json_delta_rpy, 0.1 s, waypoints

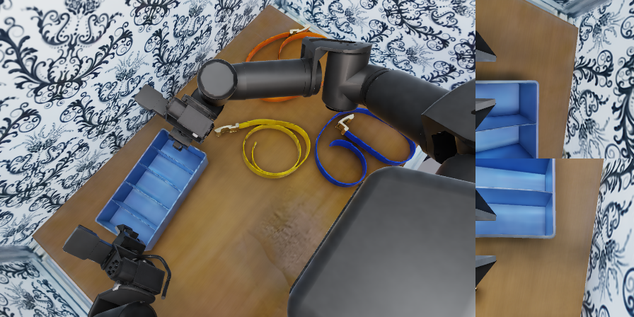R 469 -65 110, 27 4 -96, 16 -99 0, 38. L 413 240 117, 63 10 -77, 16 -99 0, 41. Camera 176 51 840, 19 -22 -96, -76 -65 0

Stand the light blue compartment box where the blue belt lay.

{"right": {"position": {"x": 2.3, "y": -0.1, "z": -28.1}, "rotation": {"roll": 0.1, "pitch": -0.1, "yaw": -0.3}, "grip": 0.36}, "left": {"position": {"x": 5.8, "y": 0.4, "z": -28.6}, "rotation": {"roll": -0.2, "pitch": 0.0, "yaw": 0.0}}}
